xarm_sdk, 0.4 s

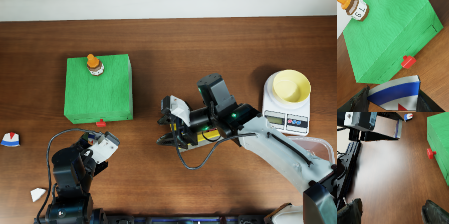R 242 66 185, -12 89 -45, 96 -1 -27, 54. L 236 264 145, 82 3 -57, -41 -67 -62, 46. Camera 28 40 906, 35 1 -94, -1 -100 -1
right.set_servo_cartesian([242.3, 66.0, 185.0, -148.7, -58.3, 62.2])
right.set_gripper_position(477)
left.set_servo_cartesian([235.5, 263.6, 145.0, -132.4, -32.3, -61.6])
left.set_gripper_position(406)

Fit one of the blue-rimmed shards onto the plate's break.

right.set_servo_cartesian([262.2, 162.0, 182.4, -140.5, -46.1, 54.8])
right.set_gripper_position(377)
left.set_servo_cartesian([240.7, 220.1, 147.9, -130.8, -46.7, -61.7])
left.set_gripper_position(356)
